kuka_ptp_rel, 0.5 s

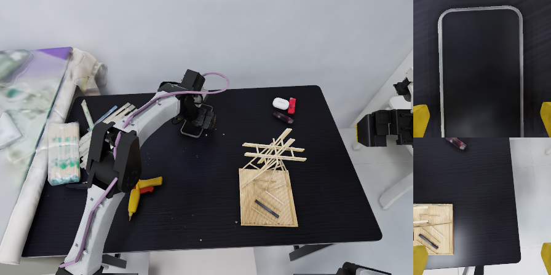R joints -14 76 98 -84 -7 -11, 269 -356 309, 47 1 -88, -2 -100 -2, 94. L joints -26 145 126 -47 -3 -5, 532 64 31, 39 -13 -91, -34 -94 -1, 94. Camera 1 -2 712, 55 3 -83, 1 -100 -3

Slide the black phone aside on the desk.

L: PTP_REL {A1 -0.05, A2 1.64, A3 -0.05, A4 1.95, A5 0.16, A6 0.17}
